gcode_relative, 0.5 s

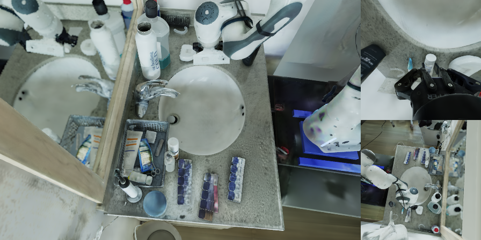R 475 -290 20, -10 -43 -90, 99 5 -14, 34. Camera 518 457 788, 5 -46 -89, -99 -12 0

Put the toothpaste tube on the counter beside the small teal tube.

G91 G1 X0.0 Y-0.3 Z0.7 A0.0 B0.0 C0.0 S50.0
